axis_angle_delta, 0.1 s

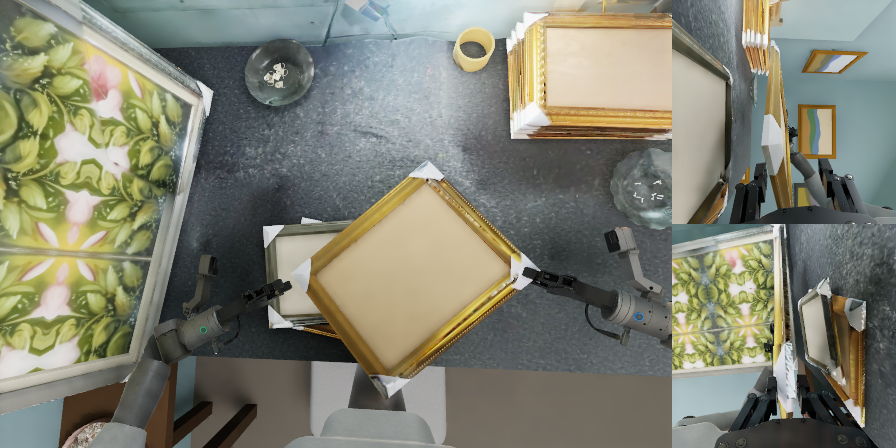R 305 -273 165, 33 93 -13, -10 -10 -99, 19. L 270 195 141, 48 -88 2, 9 7 99, 50. Camera 298 4 880, 13 11 -99, 2 -99 -11

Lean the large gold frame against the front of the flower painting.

right position: 0.8 -0.5 0.6; rotation: 0.45 -0.42 0.79 1.2; gripper: 0.0
left position: 0.3 -0.2 -0.4; rotation: -0.57 -0.07 -0.82 0.7; gripper: 5.0
